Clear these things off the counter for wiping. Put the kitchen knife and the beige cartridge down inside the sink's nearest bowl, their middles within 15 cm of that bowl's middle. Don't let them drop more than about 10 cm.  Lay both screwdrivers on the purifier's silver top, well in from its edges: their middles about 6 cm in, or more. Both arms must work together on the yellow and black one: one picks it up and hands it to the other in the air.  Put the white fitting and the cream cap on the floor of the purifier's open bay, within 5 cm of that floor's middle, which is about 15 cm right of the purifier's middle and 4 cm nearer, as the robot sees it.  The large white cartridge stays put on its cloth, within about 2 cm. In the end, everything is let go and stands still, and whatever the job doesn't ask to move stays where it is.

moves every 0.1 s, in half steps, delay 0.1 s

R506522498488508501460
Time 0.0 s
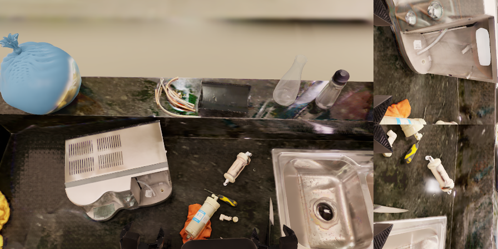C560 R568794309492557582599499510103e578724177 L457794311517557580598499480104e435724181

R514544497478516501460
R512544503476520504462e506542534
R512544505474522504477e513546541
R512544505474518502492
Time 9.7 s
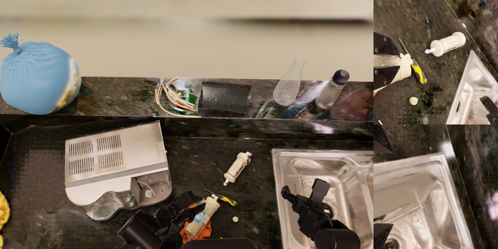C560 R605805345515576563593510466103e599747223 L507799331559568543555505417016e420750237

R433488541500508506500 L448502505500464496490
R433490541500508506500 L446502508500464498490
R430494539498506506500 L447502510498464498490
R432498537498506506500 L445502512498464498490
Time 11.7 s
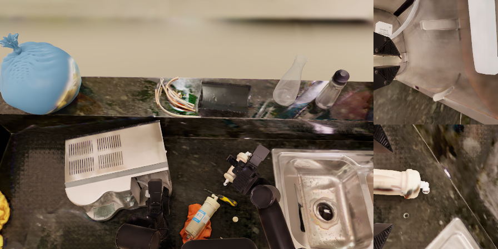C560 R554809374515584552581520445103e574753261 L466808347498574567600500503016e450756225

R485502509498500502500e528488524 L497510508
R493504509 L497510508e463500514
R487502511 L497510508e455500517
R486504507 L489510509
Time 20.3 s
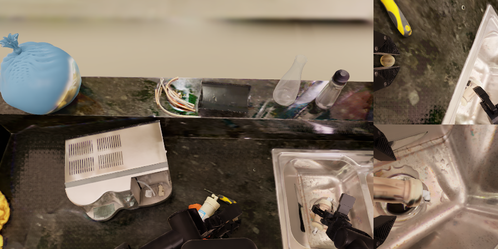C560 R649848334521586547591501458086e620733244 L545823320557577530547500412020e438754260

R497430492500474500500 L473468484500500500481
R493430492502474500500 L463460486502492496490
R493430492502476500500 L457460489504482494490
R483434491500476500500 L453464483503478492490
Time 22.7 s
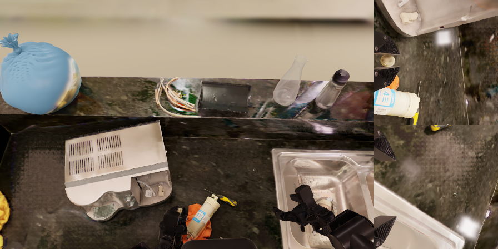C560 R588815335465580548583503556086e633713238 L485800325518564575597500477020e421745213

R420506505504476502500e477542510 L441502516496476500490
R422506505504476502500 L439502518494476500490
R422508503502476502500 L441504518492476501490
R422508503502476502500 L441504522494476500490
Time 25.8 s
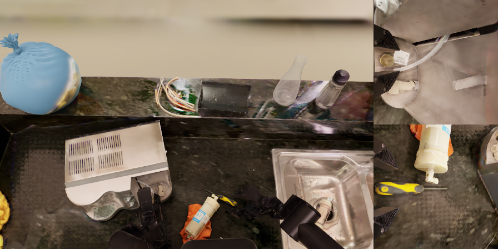C560 R540823336443577530547500588056e617735252 L454811339486574566598500521037e428751221

R500500502500500500460 L512450463500510498500
R500498502500500500461 L512454465500518498500
R502500502500500500475 L510456471502526500500
R502500502500500500480 L514460473504534500500
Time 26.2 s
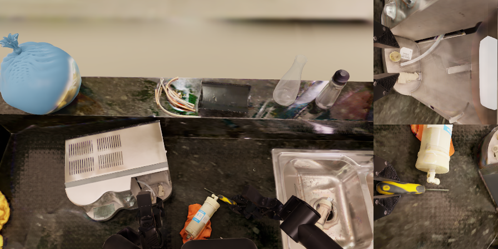C560 R540823336443577530547500588022e617735251 L458801333493574567599499512042e423747217

R519484515500500500480 L514464475504538500500
R536468526500500500480 L516466475502538502500
R534446530 L519466479502538502500
R522434523 L523464480502538500500
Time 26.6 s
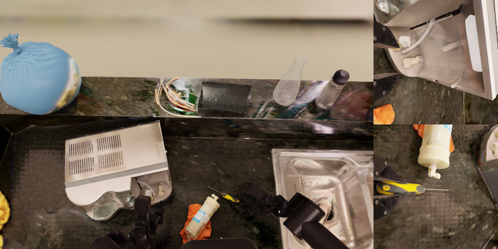C560 R544820339444577530547501588022e619733252 L463793329512572568599497486042e410739217

R496428506502490500490 L523464482502538500500
R484430495502482500490 L525466484504538500500
R467434486502476502490 L527468486504538500500
R465440480502476500490 L527468488504538502500
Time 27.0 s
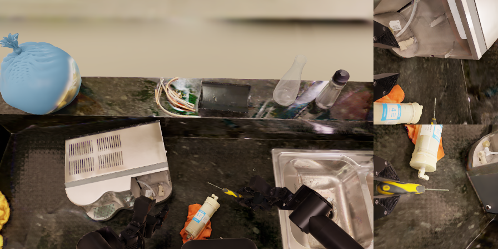C560 R543807339441577525540501592022e623728254 L469786325532570564591496459042e398730221

R460444477502474500490 L530468492504538502500
R456446475502474500490 L532468494504538500500
R456448475500474500490 L534466498504538500500
R454448475500472500490 L534468498506538500500
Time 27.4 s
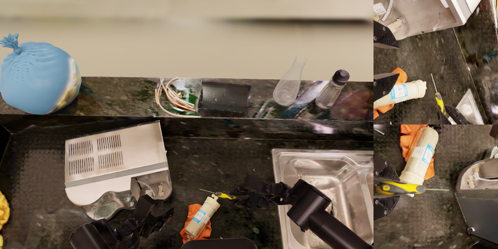C560 R537797334438577516525500597022e624725257 L475781323547569555579496439042e390723227

R454450477502474502490 L536470500506538500500
R450450473502474502490e489504523 L536474496504538500500
R452452471502474500490 L538474500506538500500
R448450471502474502490 L540476501506538500500
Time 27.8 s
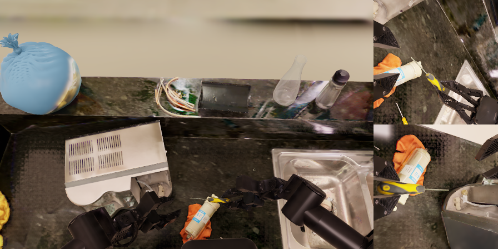C560 R527787328436577503505501600022e622724263 L484775321563567540556496417042e385717238

R450452473502472502490 L542480501504536500500
R450452473500472500490 L544480505506536498500
R469470486500484500490 L547486507506538498500
R486486497 L549490507506538498500
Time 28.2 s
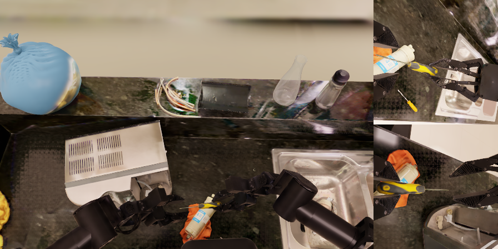C560 R518778322437577491487501599022e620724269 L493773319572566522532498405042e386718248

L553496511506526496500
L551502511504514496500
L542504503502510498500
L532506504
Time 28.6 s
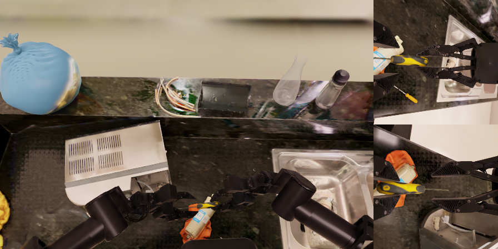C560 R517778322437577491486500599022e619724270 L502773320575565512516500401042e391724256

L526508504
L522510503
L516508503
L514508503
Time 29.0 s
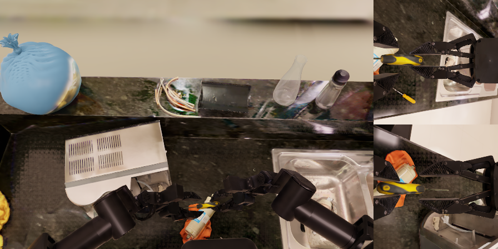C560 R517778322437577491486500599022e619724270 L506775321576564511514500401042e394728259

L514508503
L514508501
L514508501
L508504501
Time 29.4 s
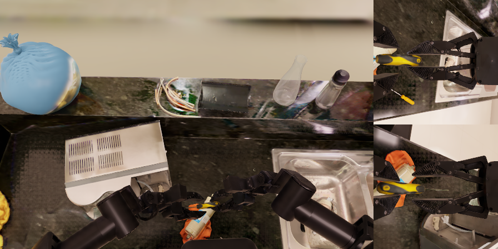C560 R517778322437577491486500599022e619724270 L509777321576564511514500401042e396730260

L504500502
hold
hold
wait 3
L500498500500500500460
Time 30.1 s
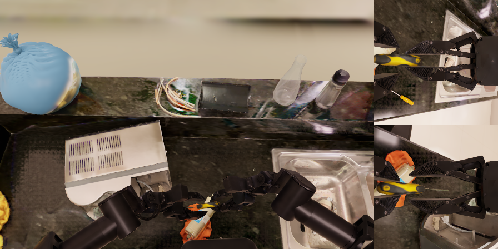C560 R517778322437577491486500599022e619724270 L509777321576564511514500401042e397730260

L500498500500500500460
L500498500500500500468
L502498498500500500481
L502498498500500500481
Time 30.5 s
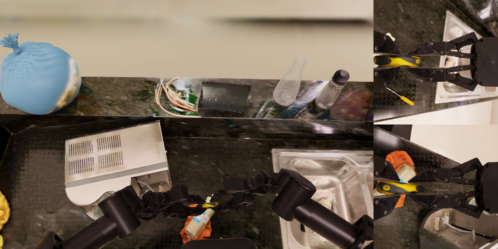C560 R517778322437577490486501599022e619724270 L509777321576565511514500401020e397730260

L502498498500500498481
hold
R502498502502500500540
R502498502500500500540
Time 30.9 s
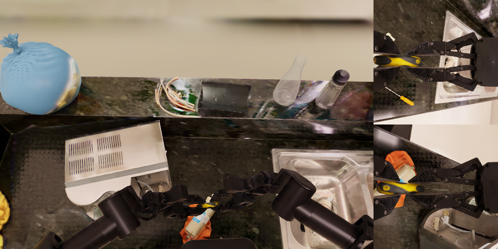C560 R517777322437577491486500599024e619724269 L509777321576564511514500401020e396730260

R514486501500506502536 L480480497
R524476502500510504518 L460464499
R536482496502512504506 L442456506502490502490
R539492489500512504500 L438460506502480502490
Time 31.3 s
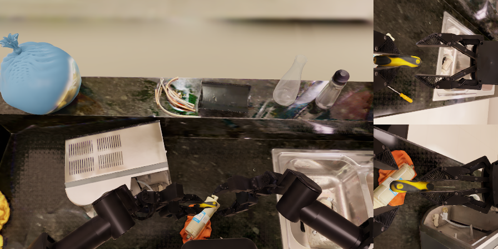C560 R520774322435575494490499600060e622722267 L505771321577563512515500401020e393726258

R539508479500512502500 L432470506500478502490
R535518478500512502500 L430476505500478502490
R528526470498512504500 L429480511500478502490
R526532470498514504500 L428484509500478502490e469442448
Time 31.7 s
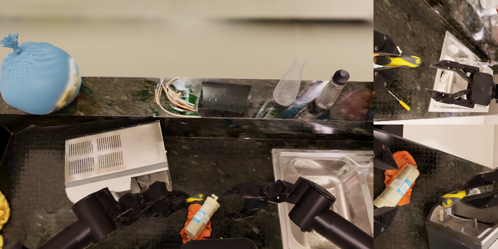C560 R526775320432574501499498600061e628718258 L493763323575562524530501405020e385716250

R524536468498512504500 L427490515500478502490e480460443
R522536468498512502500 L431492513498478500490
R522536470498512502500 L431494519498478500490
R518536469498510504500 L433494524498476498490
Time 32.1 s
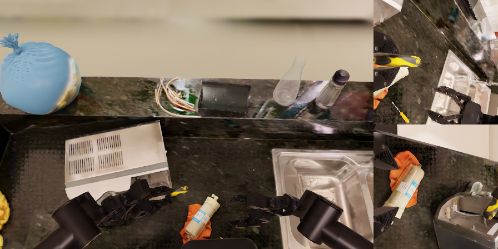C560 R530781315431571508509497600061e632714250 L480759327570562536544502410020e382709240

R518538469498512504500 L436492530500476498490
R520540471498512502500 L436490534500476498490
R518540471498512502500 L436490538500478498490
R518540471498512504500 L437488542502478498490
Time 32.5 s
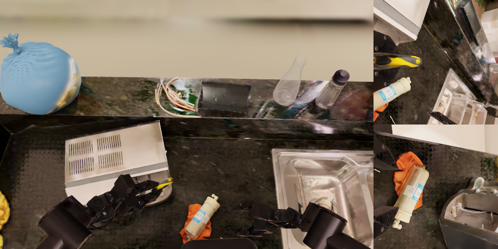C560 R533788311429569515517497598061e635710244 L468756333565561546557501418020e383712232

R516542467496512504500 L437490542502476498490
R518544469496512502500 L439490544500476498490
R516542469498512504500 L439490546500476500490
R516542469498512504500 L437486550504476500490
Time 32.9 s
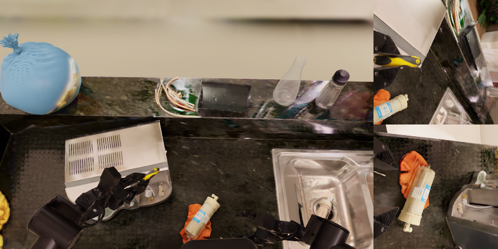C560 R536794306428567521526497596061e636708240 L456755341557560556570500428020e385715230

R518544467498512502500 L439486548504478498490
R516542469498512502500 L439488546502478498490
R516542469498512502500e496510472 L439488548502476500490
R514540469498512504500e494514472 L439486550502476500490
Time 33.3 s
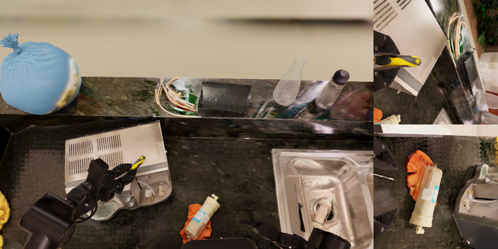C560 R539802302429565528535497594061e635709237 L444753350548559565580500440020e386717231

R514540469498512504500 L441488550504478498490
R516542471498512504500 L441492548504478498490
R514540469498512504500 L441498546502478498490
R514540469498512504500 L443498546500478498490
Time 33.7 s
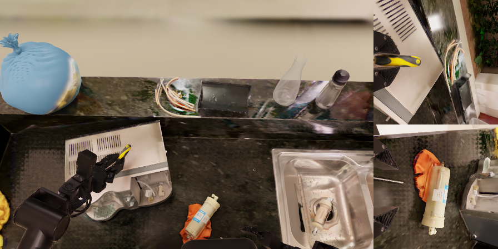C560 R541809297430562535543498590061e634711232 L433751359538557573589501453020e386719234

R509526479498506502500 L464498528500486500490
R509524481498506500500 L470500526502490500490
R507520486500506502500 L466508526502488500490
R507526480498506502500 L464510528500486500490
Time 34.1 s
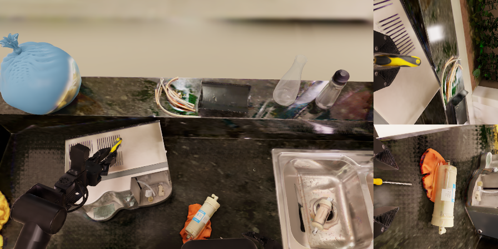C560 R543814294431561539548499588061e633713229 L425751365531556577593500463020e387720237

R505518486 L479506517500490500490
R505514488 L487510513
R505512490 L489516509
R505514488500502500500 L488520507
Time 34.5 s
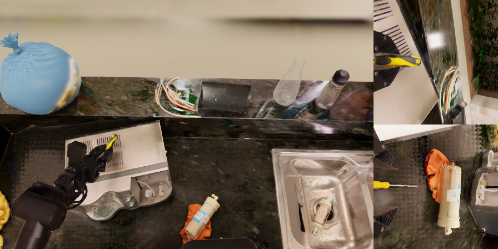C560 R544817292431560540550500586061e632715228 L421753369527556578595500468020e387721238

R503512490 L490516505
R503512490 L492516505
R503510492 L492516505
R501510490 L492518505
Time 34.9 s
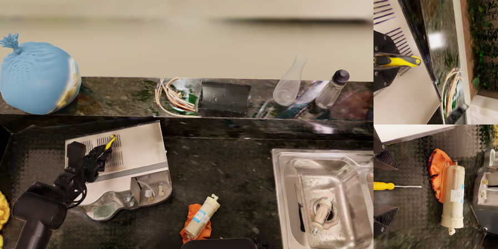C560 R545819291432560541551499586061e631716227 L420756370527556579595500468020e387721238

R501508490 L492512505
R501506492 L494506502
R500504496 L496502502
R500502496
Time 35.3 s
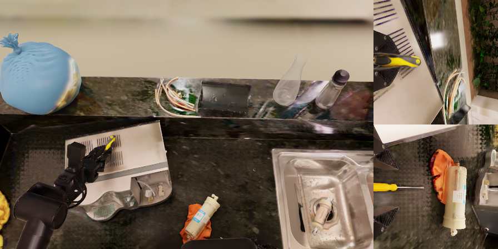C560 R546820290432560541551499586061e631717226 L419757370527556578595499468020e388721238

R500502496
R500502496
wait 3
R502510500500500500460 L500498500500498500514
R500520500498500500460 L500498498500498500514
R498514502500500500460 L499486490500500498512
